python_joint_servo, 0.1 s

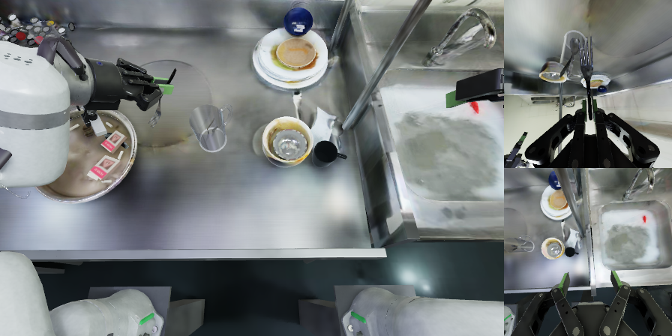R joints -3 -63 -8 -161 -4 125 -5, 343 -362 379, 47 1 -89, -2 -100 -2, 88. L joints -59 -32 54 -156 -56 166 -71, 492 199 254, 49 -61 -63, 82 57 9, 15. Camera 74 3 699, 43 -1 -90, -1 -100 0
right.servo_j([-0.050, -1.108, -0.141, -2.808, -0.067, 2.177, -0.086])
right.gripper.move(0.088)
left.servo_j([-1.028, -0.564, 0.936, -2.716, -0.981, 2.900, -1.244])
left.gripper.move(0.015)

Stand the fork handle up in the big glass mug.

left.servo_j([-1.217, -0.650, 1.067, -2.672, -1.058, 2.857, -1.079])
left.gripper.move(0.000)
